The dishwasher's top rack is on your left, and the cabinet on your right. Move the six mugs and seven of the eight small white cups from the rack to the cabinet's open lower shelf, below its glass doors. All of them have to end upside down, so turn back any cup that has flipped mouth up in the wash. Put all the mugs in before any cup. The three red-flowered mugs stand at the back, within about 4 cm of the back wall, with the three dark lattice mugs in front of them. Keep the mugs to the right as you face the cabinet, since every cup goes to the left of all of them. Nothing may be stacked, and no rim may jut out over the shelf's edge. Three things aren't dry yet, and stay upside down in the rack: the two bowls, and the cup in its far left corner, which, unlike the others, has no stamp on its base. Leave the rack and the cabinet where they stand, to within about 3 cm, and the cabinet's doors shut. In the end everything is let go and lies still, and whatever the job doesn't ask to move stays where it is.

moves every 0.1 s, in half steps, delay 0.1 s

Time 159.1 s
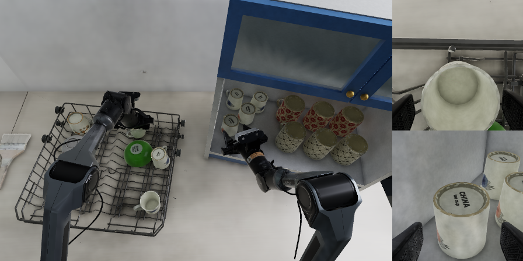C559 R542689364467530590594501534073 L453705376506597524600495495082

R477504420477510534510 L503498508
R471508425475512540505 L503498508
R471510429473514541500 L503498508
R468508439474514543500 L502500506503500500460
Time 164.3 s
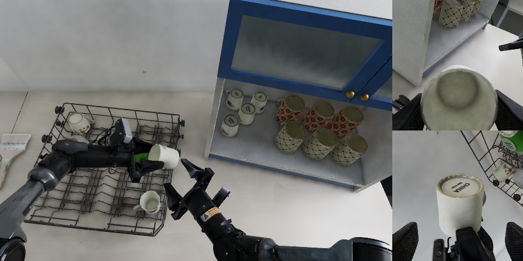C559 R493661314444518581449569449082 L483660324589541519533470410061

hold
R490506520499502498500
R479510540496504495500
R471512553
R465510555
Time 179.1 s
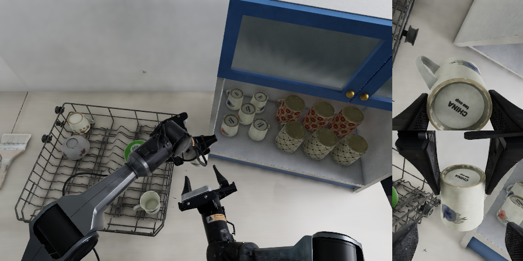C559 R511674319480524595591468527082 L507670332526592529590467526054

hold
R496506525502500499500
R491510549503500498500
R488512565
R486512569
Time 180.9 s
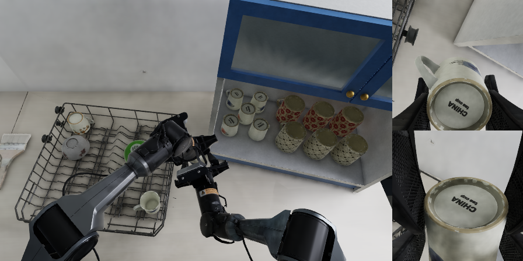C559 R507678337480522595590466527059 L507671332525592529591467526054

R500498500500500500483
R500498500500500500483 L502498499499500498529
R500500500500500500483 L502498499499500498529
R510504497504502502490 L496488495497500500520
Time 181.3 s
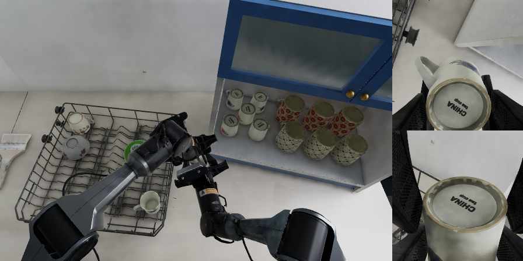C559 R507678337480523595590466527059 L507670333526592530590466526079

R521508495510502503490 L493482490
R546514502510502503490 L478476484496494501500
R565516508508502501490 L466476477491486501500
R578514513504500502490 L454488474486478501500
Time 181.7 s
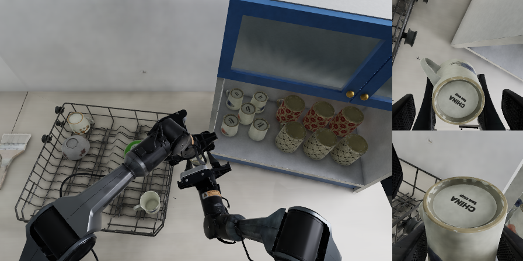C559 R512681337480520596591467526059 L507665332527591531589464527081

R581512513 L447504471482470498500
R579512507497498502490 L443520472477466499500
R576510499495496504490 L443526472477464499500
R574508496493494507490 L445530468477464499500
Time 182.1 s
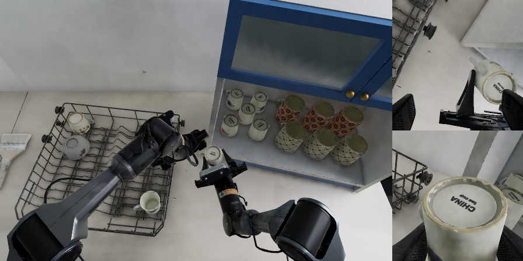C559 R526685339480523595591468527059 L499664329524592529583465544081

R571510496493494510490 L444530464476464500500
R565500505494494516490 L446532463477464502500
R560490511496496522490 L445534461477464502500
R555484515498496524490 L442536458477464502500
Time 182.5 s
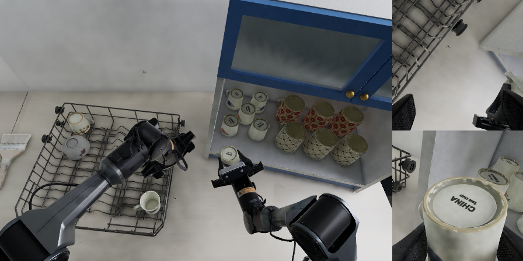C559 R538687341477526594593477530059 L492666324520595525572468561081

R552484514498496524490 L441538456477464502500
R553490511495496521490 L445538454476466505500
R553496509494496519490 L449540453476470505500
R548504515493498517490 L451540449476472505500
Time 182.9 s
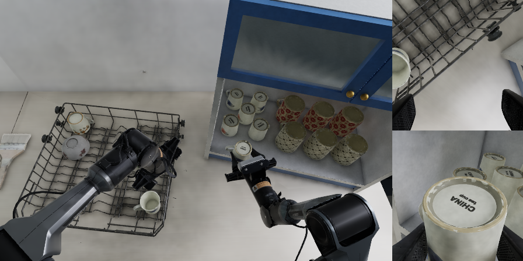C559 R547686344473526593595490531059 L484671318516597520560474576081

R544508523492498516490 L450542447476472505500
R517508544495498511490 L451542446477472506500
R496508562499498506490 L453542445477474506500
R487504547 L466532460482482506500
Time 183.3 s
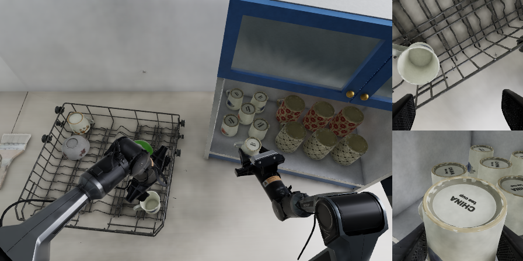C559 R552688351471527592595498531059 L477675311512598513549483585081

R487504544 L470532465484484504500
R483506542 L473532465485486506500
R482508543 L473534465483484507500
R486504532 L479526474486488505500
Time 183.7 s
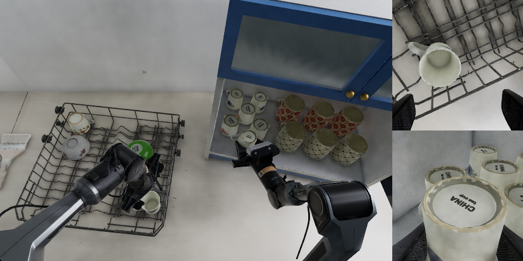C559 R550690358470527591595498532059 L473679307509599509544488589081

R494510516500500500490 L484526482488492504500
R496514505 L488528484490494503500
R498516501497502500490 L491530487491494504500
R500510500 L492530489491496504500
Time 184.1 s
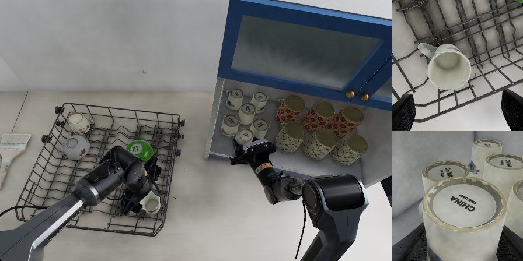C559 R549694359470530590595499532059 L472681305508599507541490591081

R498506501 L493532490491496504500
R498508501502500499490 L493534490491496504500
R498508501 L493534490489496505500
R498502501 L493530487491496504500
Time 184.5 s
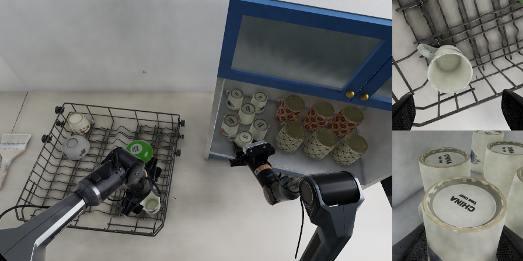C559 R549697359470532590595499532059 L472683306508599506541491591081

R498496501 L493524487491496504500
R500496500 L493520487491498504500
R500496500 L492518489491498504500
R500496500 L492518489492498503500
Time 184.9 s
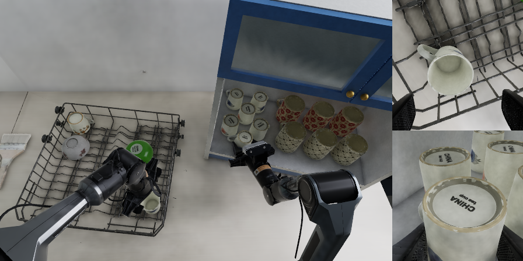C559 R549697359470531590595500532059 L472684306507600506540491591081

L493518487492498503500
L495516489492498503500
L495510494
L496504495
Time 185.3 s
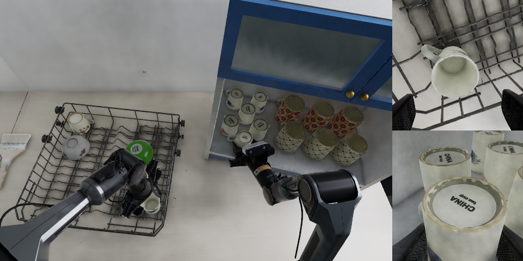C559 R549697359470531590595499532059 L472686305507600503540494591081

L496502498
hold
hold
hold
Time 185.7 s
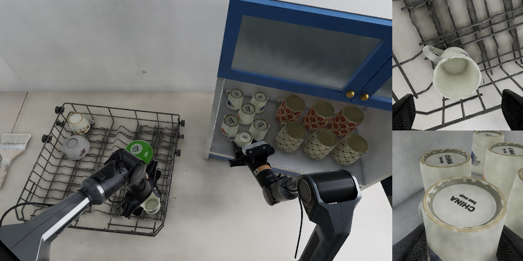C559 R549697359470530591595499532059 L472686304506600503540495592081

hold
R500500500498500501515 L503522500497500502500
R500500500498500501515 L507542500494500505500
R500498500498500501511 L508560501492500506500
L511566502492500506500
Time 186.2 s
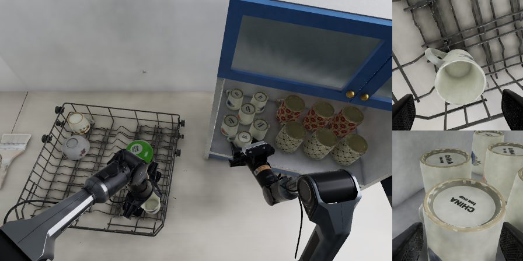C559 R549697359470530591595499532072 L471691304503600499539500592081

R506492481 L511562502
R511488465 L510556500
R519482444 L510540500
R523476432 L508528501
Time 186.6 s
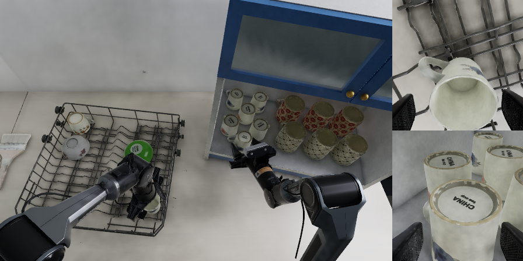C559 R550694354470530590595499532072 L472701304502600496538503592081

R508468433497504512500 L508514501
R493464436493508525500 L507506500
R476464453491510539500 L507502500
R467470465488512545500 L508502501
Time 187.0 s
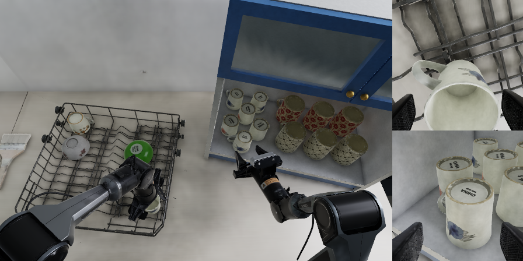C559 R549687344469528591595509529072 L472702304502600497538502592081

R463476472488512548510 L506502501
R462476475486512549510 L506502501
R462478475486510549505 L506502501502502499460
R461478476485510551500 L503502500502502499460
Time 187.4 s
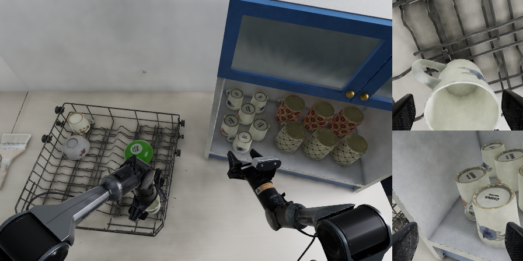C559 R542681340467523592591536523082 L472703304502600497539502592068

R462480475483508549500 L503502500502500499473
R461482474483506549500 L500502500500500500481
R463482472483506549500 L500482500502500499481
R463482472483506549500 L501460502503500498481
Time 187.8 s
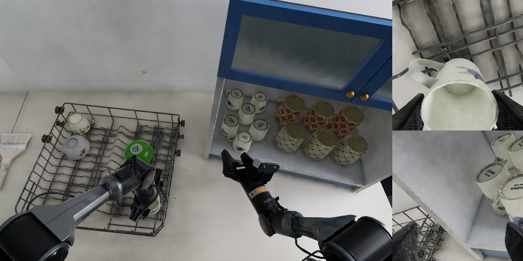C559 R535676336464519591577561517082 L473703304502600497539502592062

R465484471481504548500 L500432500506500495490
R467486472479504547500 L500410500510500493490
R466486470479502547500 L496398498513502488490
R465486469479502547500 L492398499514504485490
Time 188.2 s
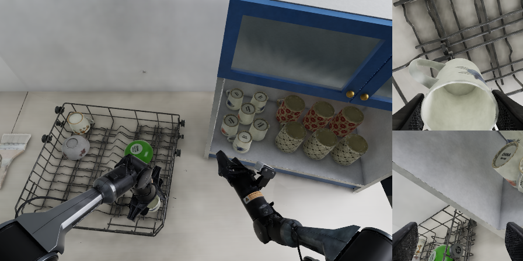C559 R529672331461517590556583508082 L473691304507600503539495592062

R465486469478502548500 L492410503512516476490
R467488467478502548500 L497420510511526470490
R468488469477500546500 L508432514510532466490
R468486469477500546500 L521438515510532463490
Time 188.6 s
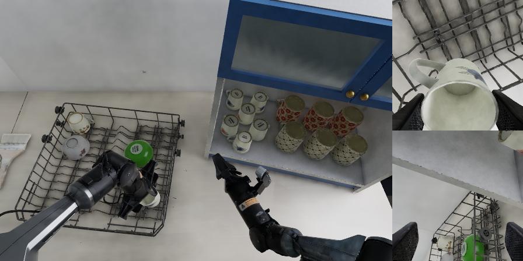C559 R524670326458516589535594500082 L473681304521598505547485587062

R467488467474498546500 L528440519514532461490
R467488465474498546500 L532438524518530460490
R467490465471498545500 L529436531524530461490
R466490463471498545500 L530434538528528460490
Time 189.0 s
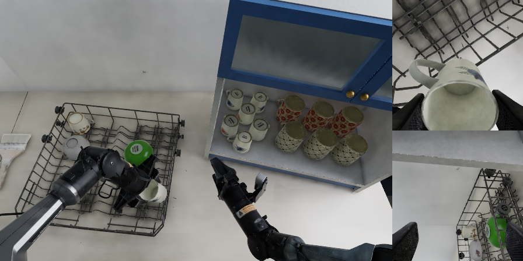C559 R520668320453516587511599487082 L477675306541591504556471578062

R468492462470498544500 L529434543532526459490
R468494462470498544500 L528434546535524460490
R469494461469498542500 L530442542535524460490
R469494461469496542500 L534448537534522461490
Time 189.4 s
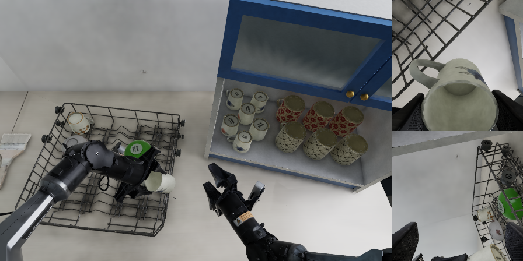C559 R515666313449517584487595472082 L482668312560579509557449564062

R469494463469496539500 L538464529529520462490
R469494468471496535500 L539478524523518464490
R473496473475496528500 L531486519518514470490
R474498484481496521500 L524490517514510475490
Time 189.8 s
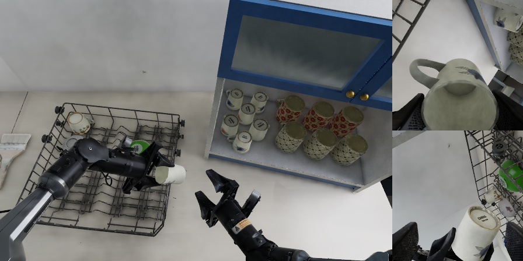C559 R511665308444519581469586459082 L488665315575565510552431551062

R474498494486498515500 L519490513512506479490
R473498500490498510500 L517492513512504482490
R471500501491496509500 L515492511512504482490
R471504501492496506500 L515492511510504483490
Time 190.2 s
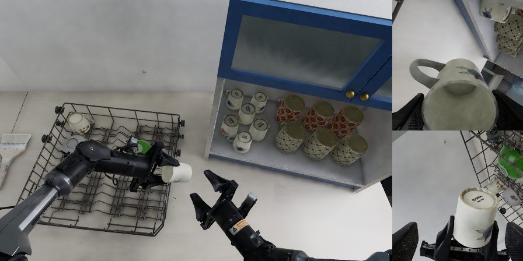C559 R509664308443518580462580454082 L492666316581557511546425547062

R470504499492496506500 L514492509510504483490
R476504500494496505500 L510490507508504487490
R483506500496496501500 L505488506506502491490
R487506499 L502486506505502494490
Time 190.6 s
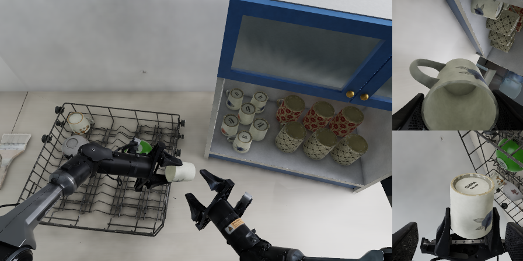C559 R506664308442518579459578452082 L494667317585552511543421544062

R490506500 L500486503504502495490
R490506500 L498488504
R491506501 L498488504
R493504500 L500488500
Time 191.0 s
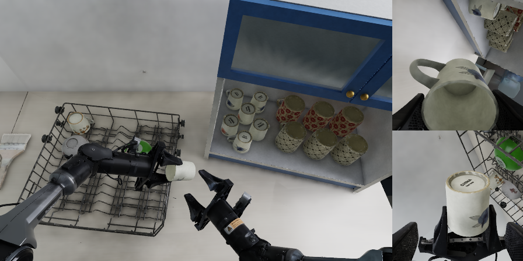C559 R505665307441519578460578451082 L493667318585551512542420543062

R496502501 L502490499
L502492499
L503494500
L501494502
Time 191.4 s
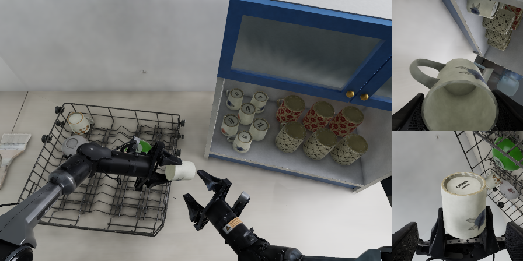C559 R505665308441520578461578451082 L493666317586550511541420543062

L501496502
hold
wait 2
R491508519502498496500
R482516537504494495500
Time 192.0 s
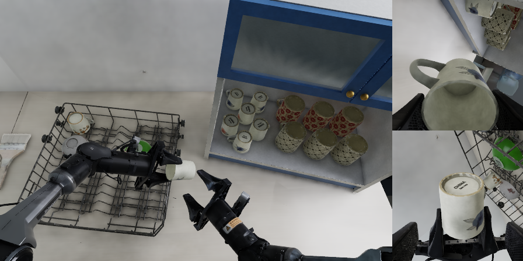C559 R505665308441520578461578451082 L494666318586550511541419543062

R471518548504494495500
R463516548502494496500
R463512544
R465510540
